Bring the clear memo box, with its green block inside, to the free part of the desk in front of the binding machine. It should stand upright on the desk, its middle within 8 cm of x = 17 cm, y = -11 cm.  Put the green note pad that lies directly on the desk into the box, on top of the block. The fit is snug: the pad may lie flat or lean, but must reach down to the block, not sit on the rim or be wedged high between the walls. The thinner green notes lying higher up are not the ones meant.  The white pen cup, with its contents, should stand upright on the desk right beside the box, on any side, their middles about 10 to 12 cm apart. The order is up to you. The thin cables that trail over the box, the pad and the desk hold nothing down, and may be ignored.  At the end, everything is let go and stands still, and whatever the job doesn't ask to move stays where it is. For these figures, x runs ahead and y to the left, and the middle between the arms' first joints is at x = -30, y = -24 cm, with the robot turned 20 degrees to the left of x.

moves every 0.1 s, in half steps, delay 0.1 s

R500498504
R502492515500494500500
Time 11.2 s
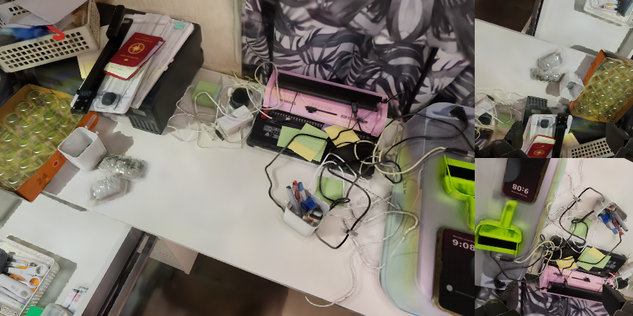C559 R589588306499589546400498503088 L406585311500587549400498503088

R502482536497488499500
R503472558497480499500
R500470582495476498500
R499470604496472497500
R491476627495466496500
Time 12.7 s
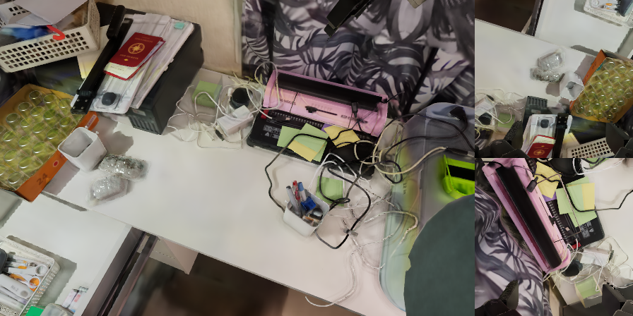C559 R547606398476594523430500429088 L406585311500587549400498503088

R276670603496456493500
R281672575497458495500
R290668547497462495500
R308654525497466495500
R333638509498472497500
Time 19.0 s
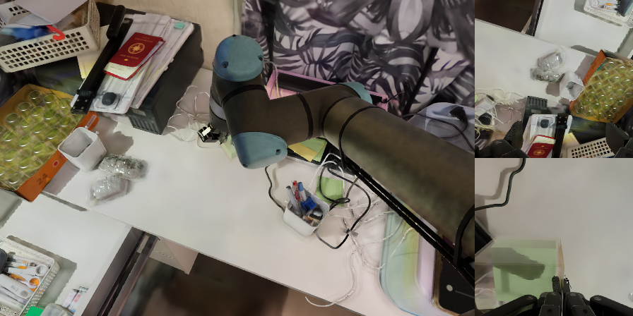C559 R489658357486597521415500447003 L406585311500587549400498503088

R548566352502516499497
R548562356503514501497
R544554370501512502497
R538544387500510500497
R530532414500508500497
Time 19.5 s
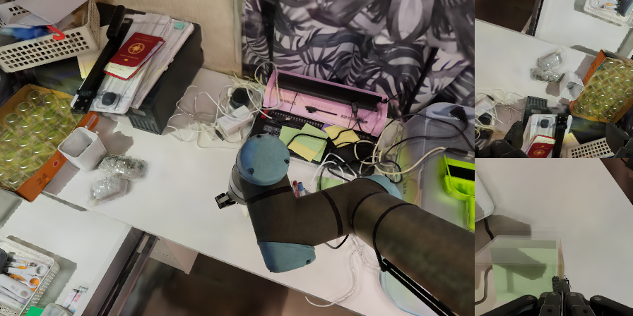C559 R500673325489597523410500457003 L406585311500587549400498503088

R518518446
R509508475
R503500494
hold
hold
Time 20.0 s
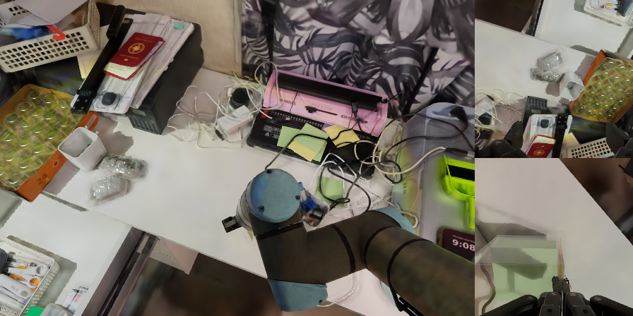C559 R503676315489597523409500459003 L406585311500587549400498503088

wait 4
R500508500
R500516500
R500514500500502500540
R499506498500502500540
R500500500500502500540
R499500498500500500528
R500466500500500500540
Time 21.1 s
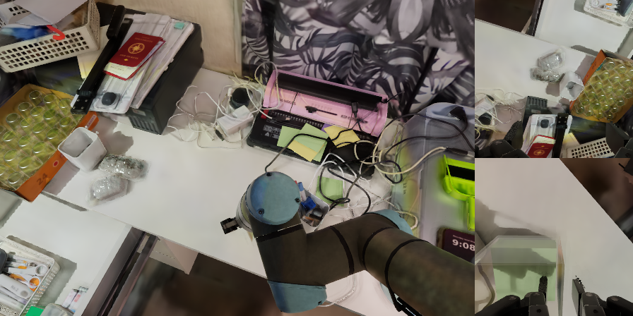C559 R503678315489597524408500460035 L406585311500587549400498503088

R500432500500500500540
R515396510495514498540
R531390519487530498532
R557392532483542498519
R570402539483544498507
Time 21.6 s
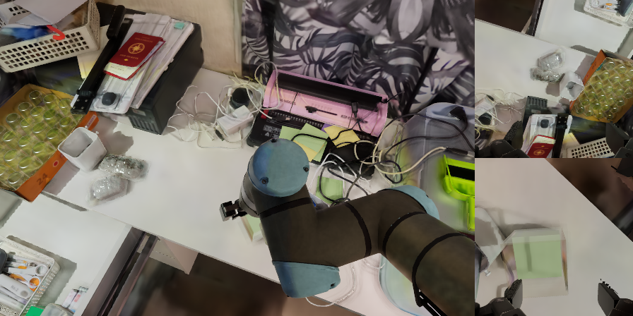C559 R507660317493598520404499471084 L406585311500587549400498503088

R582414544484544500500
R584418547484542500500
R589424549484542500500
R590426550483542498500
R557458532489528497500
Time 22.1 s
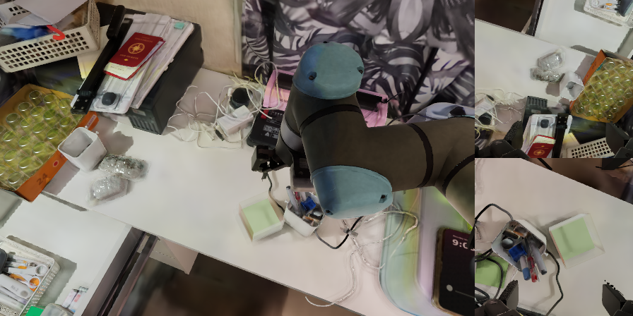C559 R525641327498600508400498505088 L406585311500587549400498503088

R524484514495510498500
hold
hold
hold
hold
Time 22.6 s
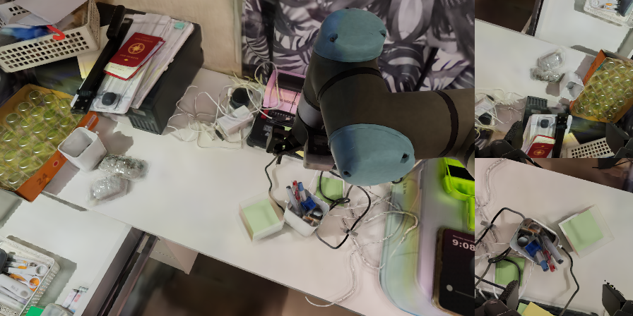C559 R530637330499600504401499513088 L406585311500587549400498503088

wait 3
R509514511
R529554536500504500500
R561608564497508499500
R590660578496510500500
R612688573495510498500
R618698555496510500500
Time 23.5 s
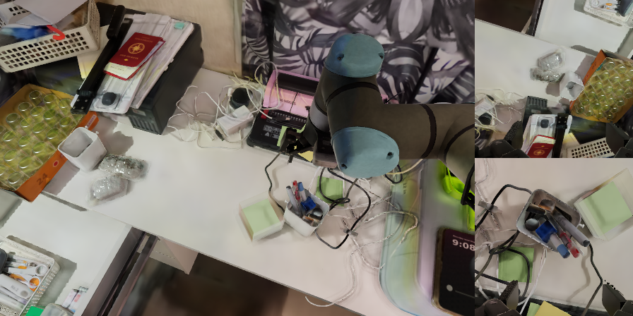C559 R542658342500600503402499517088 L406585311500587549400498503088

R614686535495510498500
R594654516496510500500
R561600502497506499500
R527544499
R506510499
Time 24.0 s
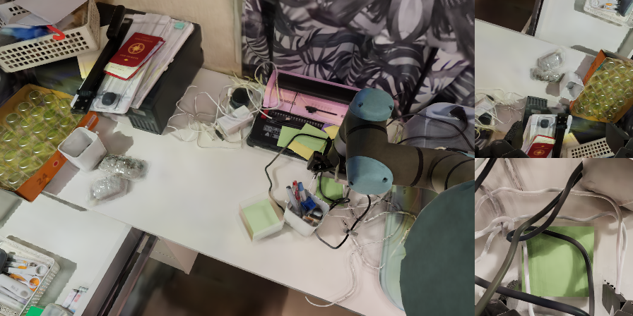C559 R563692348500600500403500524088 L406585311500587549400498503088

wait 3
R500502500
R500504500
R500504500500500500479
R499502498500500500479
R499502498500500500481
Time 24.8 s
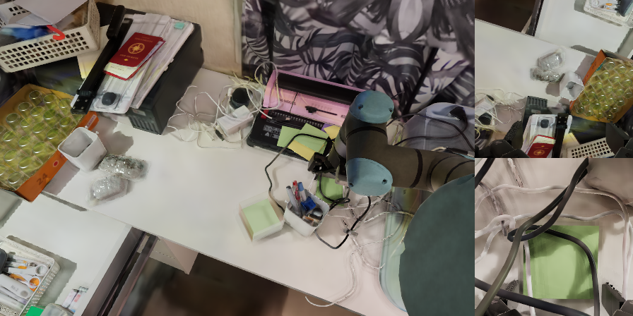C559 R564693348500600500403500524081 L406585311500587549400498503088

R499502498500500500493
R499502498500500500493
R499502498500500500493
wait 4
R499482498
R499462498
R500428500512508493490
R499410503526516485490
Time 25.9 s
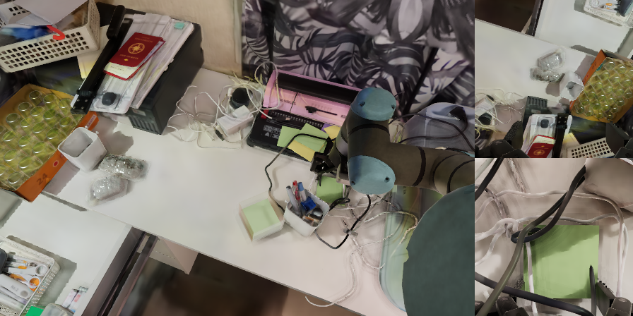C559 R564689348501600500403500525075 L406585311500587549400498503088

R496400500537522479490
R493402499537520479490
R487402498535520480490
R484402495535520480490
R477404492535520480490
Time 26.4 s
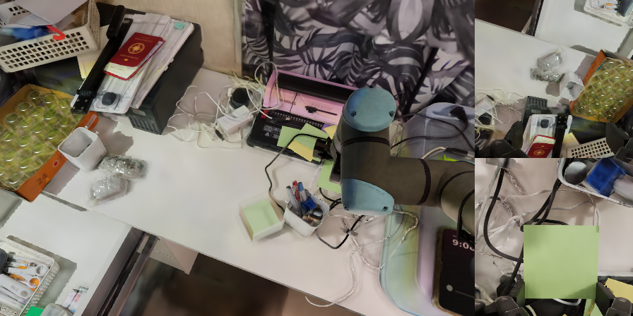C559 R562667348517595525409506540075 L406585311500587549400498503088

R475406489537520479490
R467408486537520479490
R462410482538522481490
R453416478536520482490
R450420476535520480490
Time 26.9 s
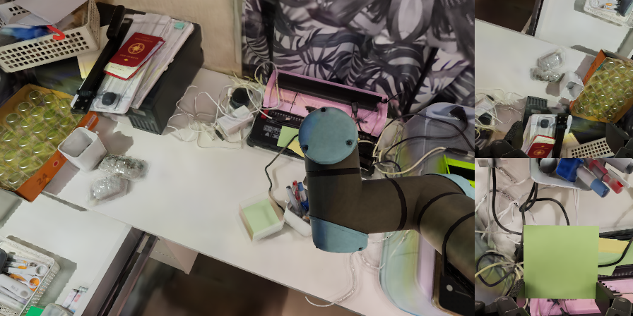C559 R556646345538580546418506557075 L406585311500587549400498503088

R440428472535520480490
R437432469537522479490
R457460481524512489490
R482482492510504494490
hold
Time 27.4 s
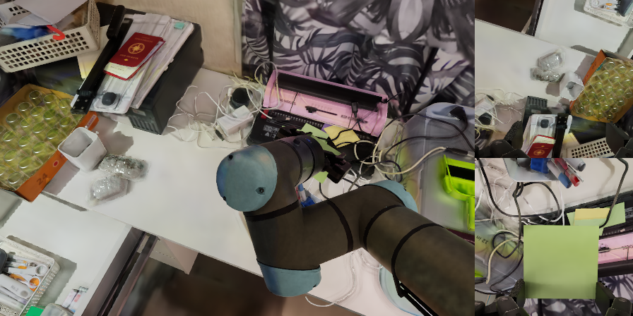C559 R544633339555562557427502568075 L406585311500587549400498503088

hold
hold
hold
R486510496
R458540487500502500490
R420578472502504499490
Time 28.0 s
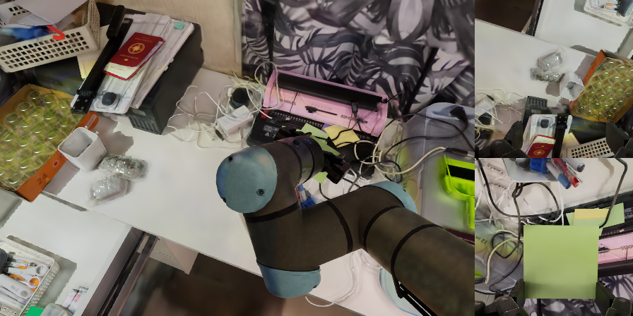C559 R543634339555561557427501568075 L406585311500587549400498503088

R394604454503506498490
R390606443505504497490
R406592443507502496490
R438562459507500496490
R470528480
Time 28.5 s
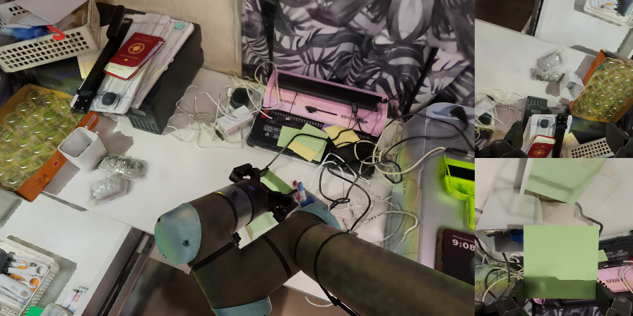C559 R521654328557558558429500570075 L406585311500587549400498503088

R493506495
hold
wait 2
R501504502
R501510502500498500490
R500518500
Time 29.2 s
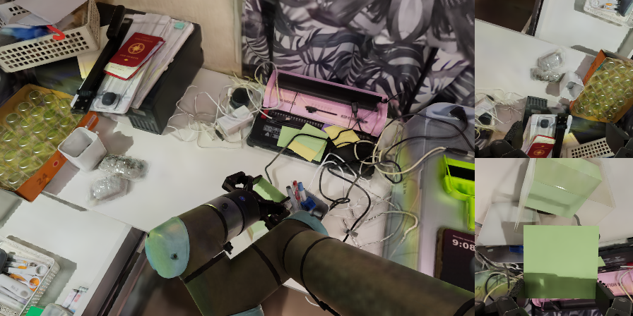C559 R519657327557557559429500570075 L406585311500587549400498503088

R499524498
R498524492498514501490
R499522487498528501490
R497516483500538500490
R497518483501540497490
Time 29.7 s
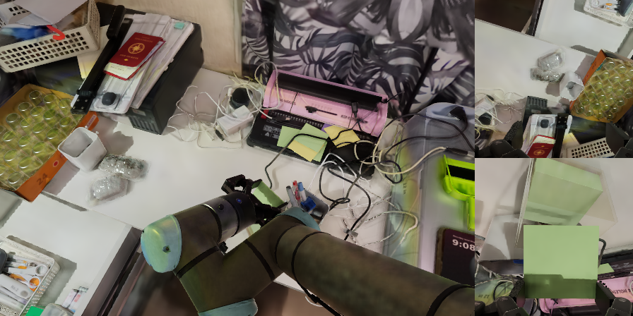C559 R519661325563558552436500577075 L406585311500587549400498503088

R496516481500540500490
R496516481500540500490
R491522484500526500490
R485526490500512500490
R487520493
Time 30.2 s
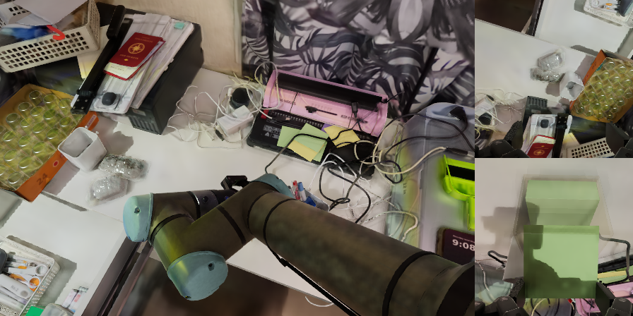C559 R518665321575557533460500591075 L406585311500587549400498503088

R488518495
R488520495
R491518496500500500514
R496506497500500500513
R500500500500500500513
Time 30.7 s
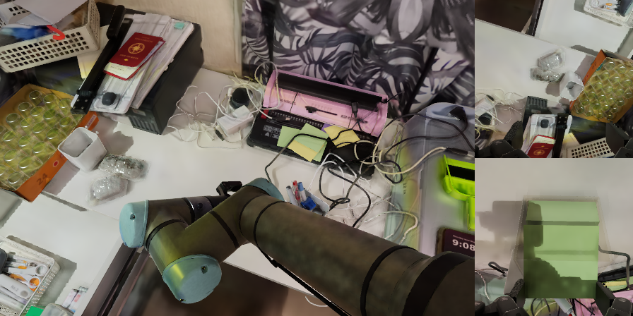C559 R515669320575557533460500591080 L406585311500587549400498503088

hold
R500484500
R500470500
R485430494
R470404487
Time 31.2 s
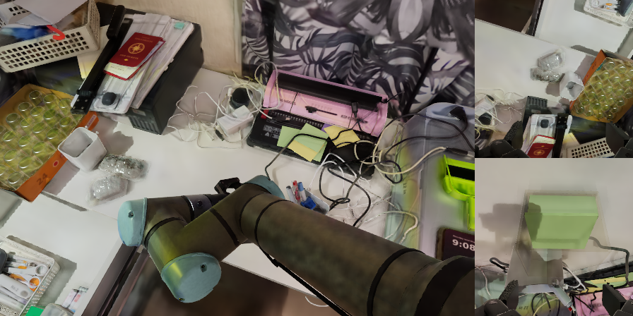C559 R515666320575557533460500591088 L406585311500587549400498503088

R445388476
R433396471
R452438479
R482474492
hold
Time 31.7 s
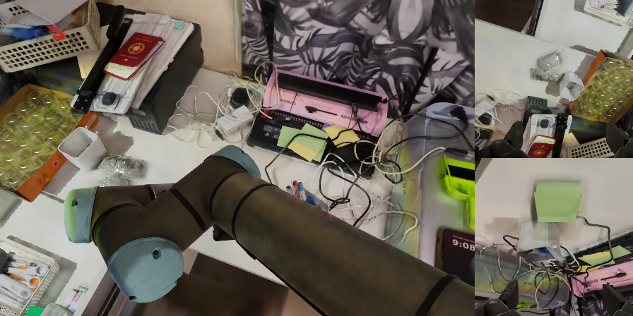C559 R504646316575557533460500591088 L406585311500587549400498503088

hold
hold
hold
hold
hold
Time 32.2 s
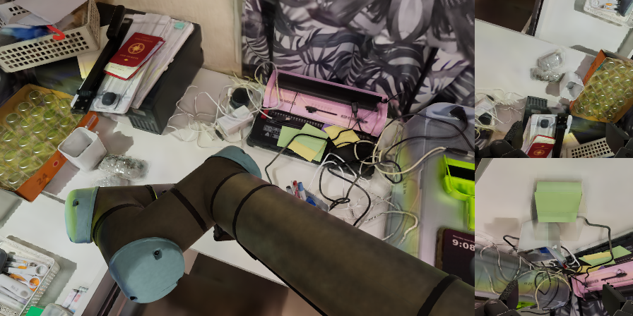C559 R505646315575557533460500591088 L406585311500587549400498503088

hold
hold
hold
hold
hold
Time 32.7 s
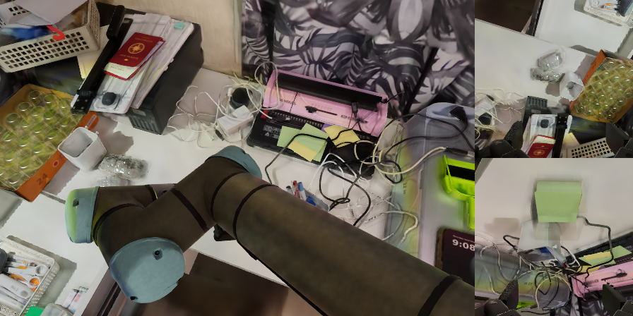C559 R505646315575557533460500591088 L406585311500587549400498503088

hold
hold
hold
hold
hold
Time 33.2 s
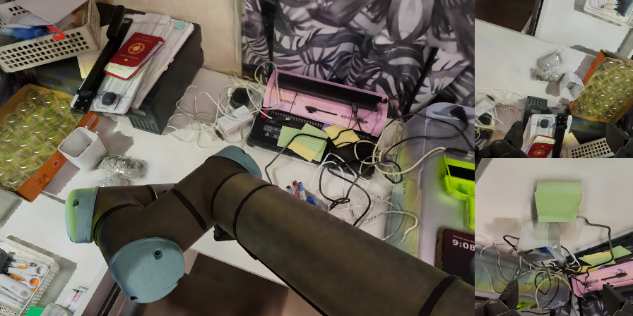C559 R505646315575557533460500591088 L406585311500587549400498503088

done
